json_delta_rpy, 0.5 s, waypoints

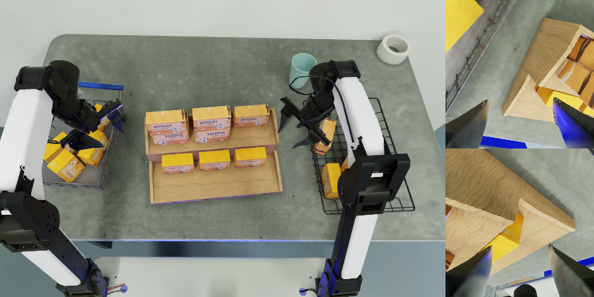R 378 -200 142, -19 40 -90, -73 -67 -14, 51. L 348 268 189, 4 -30 -95, 52 -81 28, 61. Camera -10 1 883, 43 -2 -90, 0 -100 3

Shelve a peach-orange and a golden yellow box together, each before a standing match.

{"right": {"position": {"x": 41.1, "y": -106.1, "z": -24.0}, "rotation": {"roll": -15.9, "pitch": -8.3, "yaw": 19.8}, "grip": 0.59}, "left": {"position": {"x": 5.3, "y": 57.6, "z": -32.6}, "rotation": {"roll": 16.9, "pitch": -12.0, "yaw": -30.9}, "grip": 0.70}}
